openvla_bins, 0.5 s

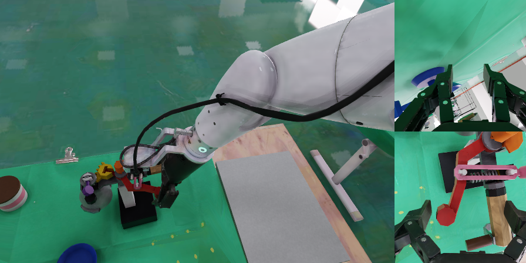R -107 131 615, -46 46 76, -8 -88 48, 96. L -393 374 588, -8 -22 97, -80 -57 -19, 43. Camera 763, 7 -65 -75

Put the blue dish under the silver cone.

128 128 128 128 128 128 254 146 124 128 128 107 198 111
